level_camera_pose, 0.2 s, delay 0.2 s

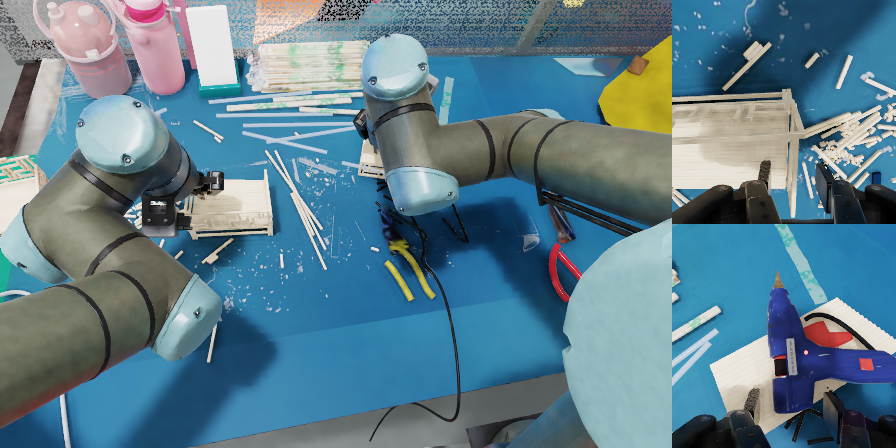R 163 677 475, 20 94 28, 81 0 -59, 54. L -177 675 384, -2 94 34, -100 0 -5, 39. Camera 745, 8 89 44, 100 -9 0
R541669369520594528581500441054 L456669346498594534400500495039

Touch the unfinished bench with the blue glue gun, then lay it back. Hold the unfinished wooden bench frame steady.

R541670369520594528581500441054 L456670346498594534400500495039
